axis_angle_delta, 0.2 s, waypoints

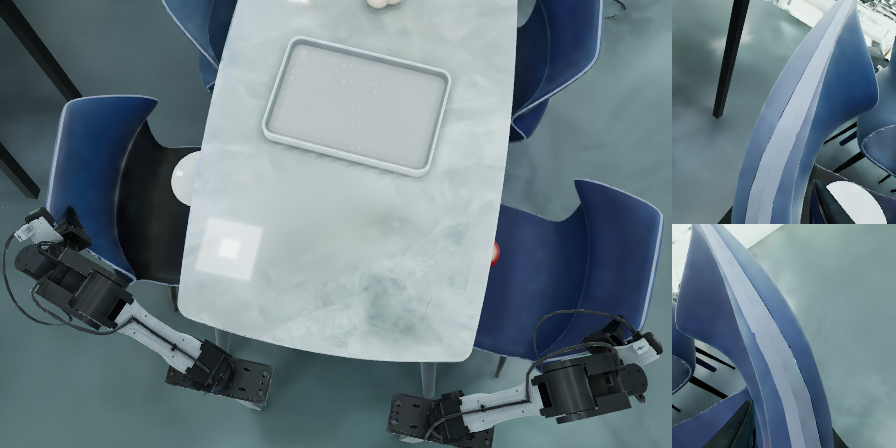R 269 -562 27, 88 -34 -33, -45 -80 -38, 24. L 260 641 33, 88 37 -31, 47 -80 38, 25. Camera -116 -38 1499, 31 7 -95, 21 -98 0

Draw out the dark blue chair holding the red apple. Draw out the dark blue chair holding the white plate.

right position: 0.1 -2.2 1.5; rotation: -0.06 0.02 -1.00 13.5; gripper: 0.0
left position: -1.1 1.5 0.9; rotation: -0.08 0.07 0.99 12.1; gripper: 0.0
